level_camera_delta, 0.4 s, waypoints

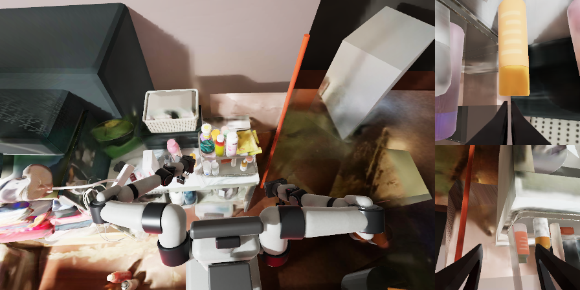R 253 1112 443, -16 79 60, -97 -1 -25, 52. L -144 1102 582, 29 62 73, -93 0 37, 3. Camera 1225, -1 86 51, 100 1 0

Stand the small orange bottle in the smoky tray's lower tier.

R500500500500500500499 L500499501500500500537
